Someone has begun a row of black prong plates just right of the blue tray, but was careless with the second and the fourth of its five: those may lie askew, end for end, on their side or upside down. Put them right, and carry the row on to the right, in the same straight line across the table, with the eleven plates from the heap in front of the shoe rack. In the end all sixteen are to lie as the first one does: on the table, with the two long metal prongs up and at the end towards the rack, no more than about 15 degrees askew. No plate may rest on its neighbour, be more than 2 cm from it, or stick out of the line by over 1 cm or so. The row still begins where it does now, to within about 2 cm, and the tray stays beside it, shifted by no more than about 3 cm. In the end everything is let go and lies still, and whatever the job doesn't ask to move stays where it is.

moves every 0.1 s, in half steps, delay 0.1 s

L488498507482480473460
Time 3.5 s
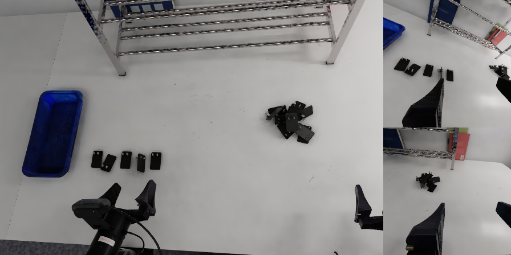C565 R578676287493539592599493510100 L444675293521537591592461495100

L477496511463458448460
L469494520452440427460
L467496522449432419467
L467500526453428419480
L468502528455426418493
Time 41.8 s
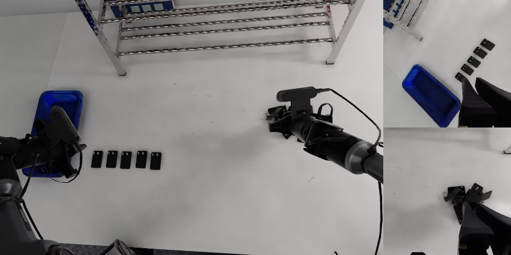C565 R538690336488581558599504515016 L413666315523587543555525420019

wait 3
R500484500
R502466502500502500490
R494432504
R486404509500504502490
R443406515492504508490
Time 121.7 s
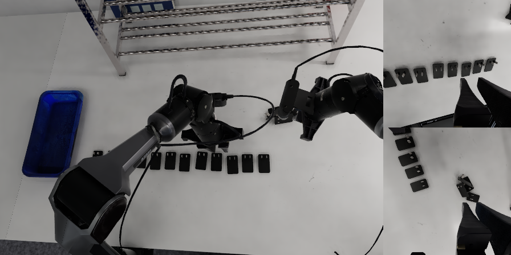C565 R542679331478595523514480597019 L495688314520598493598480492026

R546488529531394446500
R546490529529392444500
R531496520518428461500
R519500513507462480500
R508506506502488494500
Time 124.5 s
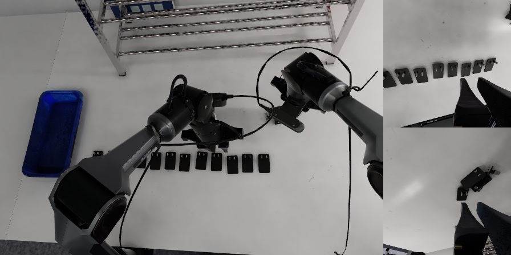C565 R547690342519597517420505560024 L495688314520598493598480492026

R500492500
R500494500
R500494500
R500496500
hold
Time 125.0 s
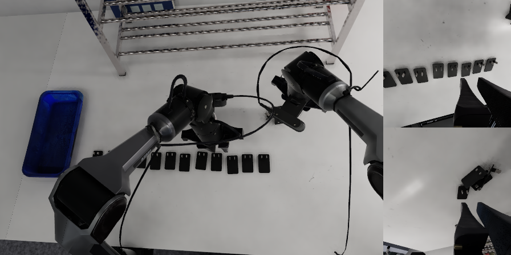C565 R547689342519597517420506560024 L495688314520598493598480492026

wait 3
R504516500500502498500
R508532500502502496500
R510550503
R508564508
R505562510
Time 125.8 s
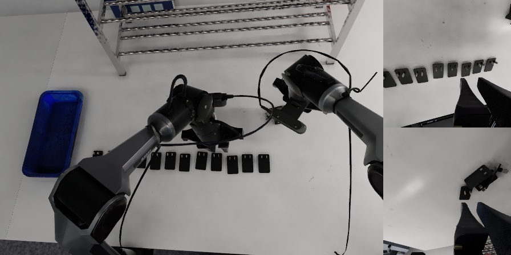C565 R549693342521596518420507560024 L495688314520598493598480492026

R504558508
R504548506
R502540504498502502500
R502530500
R504522500
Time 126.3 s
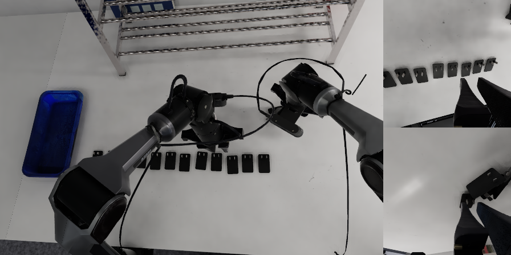C565 R549700344521596518420506559024 L495688314520598493598480492026

R504518498
R504518498
R504518496
R502518496
R502514498
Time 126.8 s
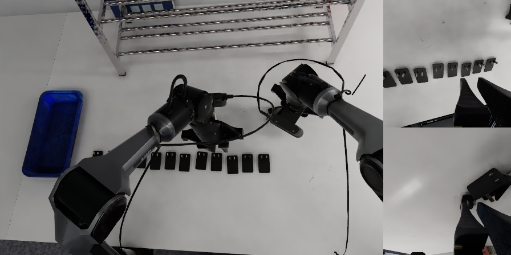C565 R549702344521596518420507559024 L495688314520598493598480492026

R502508498
hold
hold
hold
hold
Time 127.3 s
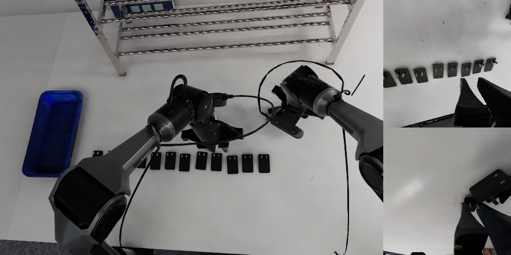C565 R549703343521596517420507560024 L495688314520598493598480492026

R498500500500500500485 L478500503
R498500500500500500485 L456500506
R498500500500500500493 L434498510
R498500500500500500495 L424496510
R498482500500500500495 L428496506
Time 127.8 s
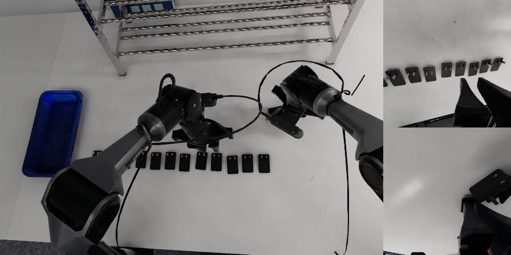C565 R549703343521596517420507560015 L486689315519598493598480493026

R498464502500500500495 L434496502
R492444492502522508504 L460496500
R487426479503542516500 L480496501
R480438463503572524500 L496496502
R475458453502592530500 L500496500
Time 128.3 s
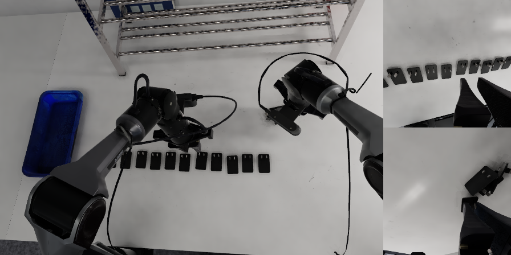C565 R548696342519597515430503571015 L477689316519598493598480492026

R471476448500604530500 L500496500
R471488444496608530500 L500496500
R471492442494610528500
R473492441491610527500
R473492441489610523500
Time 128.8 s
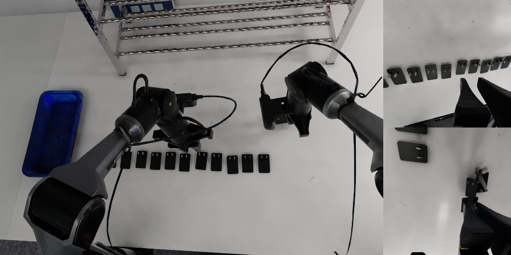C565 R541693331506600504505496600015 L478688315520598493598480492026

R473490441487610521500
R473490441485610519500
R473488441485610517500
R475488439483610515500
R475490439481610513500
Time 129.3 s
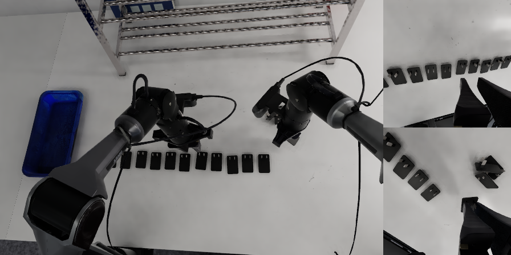C565 R535692321493600495574508566015 L477688315520598493598480492026

R475496441476610509500
R475504441474610505500
R481522453476586501500
R486538465480562497500
R491542480488532497500
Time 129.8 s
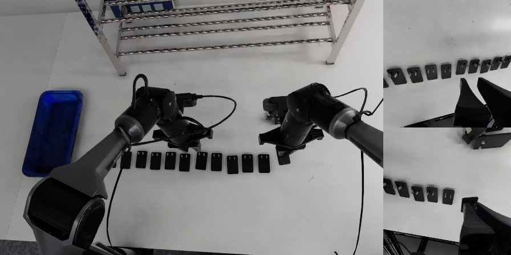C565 R531694311486598487599515502014 L477688316520598493598480492026

R493544490492514496500
R496536496494504498500
R498528498
R498516498
R498508498
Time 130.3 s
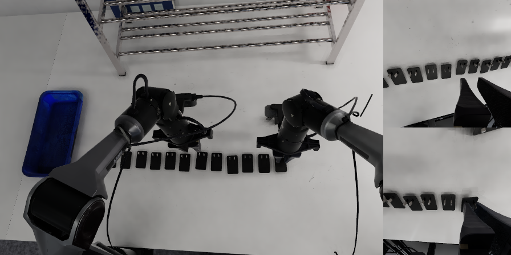C565 R531701310486598483599513494014 L477688316520598493598480492026

R498502498
hold
hold
R498500498500498498514
R498500500500498498513
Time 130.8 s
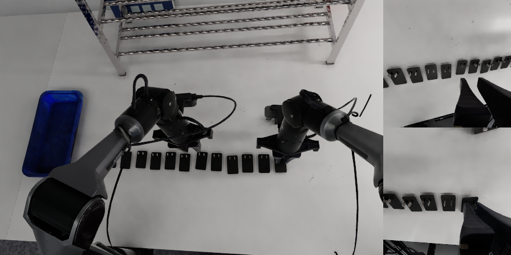C565 R531702310486598483599513495019 L477688316520598493598480492026

R500500500500500500507
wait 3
R500480502502500502500
R498464502506500504500
R503432514513508509500
R507406524519518515500
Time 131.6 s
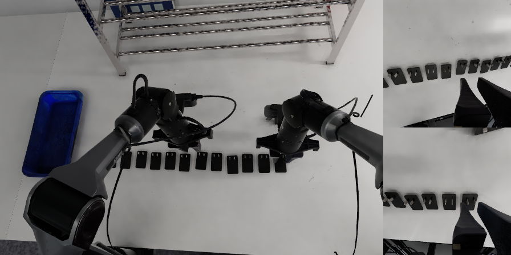C565 R530698311485598486599515495027 L477688316520598493598480492026

R531400560526550527500
R553404593532578536500
R568420604530588538500
R572434600530586536500
R548460561517556523500
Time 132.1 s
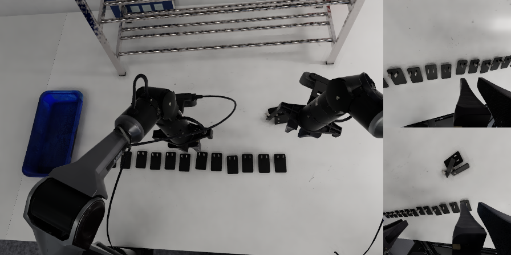C565 R541680328466592517582538457027 L477688316520598493598480492026

R524478531509528512500
R507490510504510504500
R500494502
R500494502
R500494502
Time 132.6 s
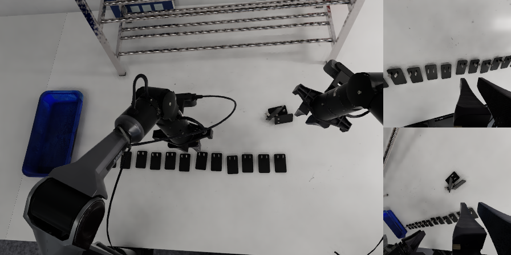C565 R544678331465590525575543449027 L477688316520598493598480492026

R500494500
R500496500
hold
hold
hold
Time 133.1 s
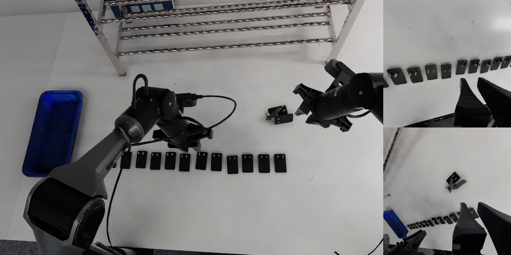C565 R544677332464590526574544450027 L477688316520598493598480492026

R494520534495482482473
R488542571492466462473
R493566593487458447488
R503584594487458441500
R511588559488472457500
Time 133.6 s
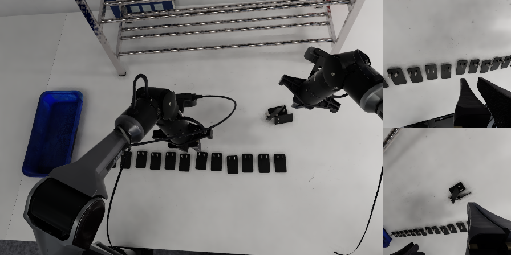C565 R541686345480597517590525463000 L477688316520598493598480492026

R514584527490484473500
R510568507493492486500
R506554506498496494500
R506544506
R506538502
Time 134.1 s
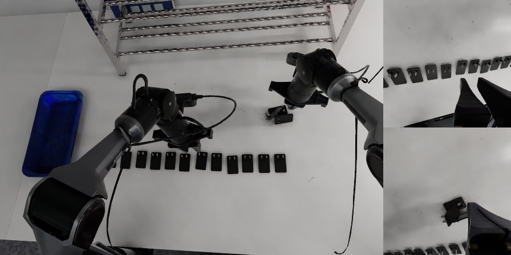C565 R541700348489599511594514468000 L477688316520598493598480492026

R506528502
R506518502
R506510500
R506508500
R508508500
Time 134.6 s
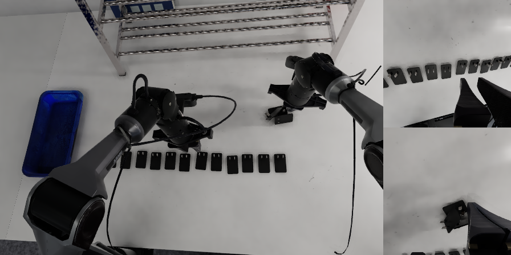C565 R541702348489599511594514468000 L477688316520598493598480492026

R508508500
R506508500
R506506500
R504504500
hold
hold
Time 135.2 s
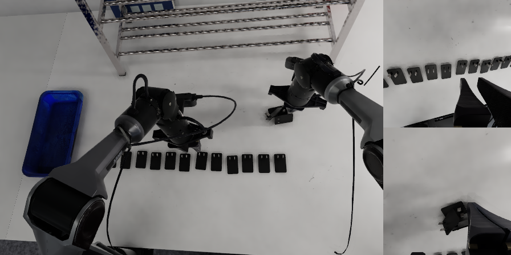C565 R542703348490599511594513469000 L477688316520598493598480492026

hold
R493500486
R484498471
R475496455
R465490446
R463490440
R465490440
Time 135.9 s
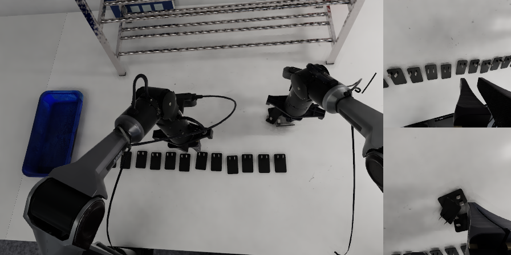C565 R540704340491599509595511469000 L477688316520598493598480492026

R469486440
R473486439
R480462461
R487440483
R497428484505496514500
